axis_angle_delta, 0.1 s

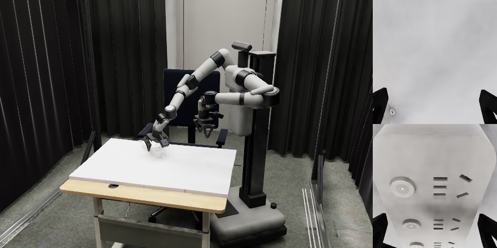R 526 -4 28, 5 -24 -97, 97 25 -1, 89. L 303 190 164, -2 0 -100, -5 100 0, 89. Camera 934 1713 816, -31 -89 -34, -94 33 0

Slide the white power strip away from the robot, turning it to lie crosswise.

right position: 0.0 0.3 -0.5; rotation: 0.13 -0.99 -0.08 0.2
left gripper: 8.9
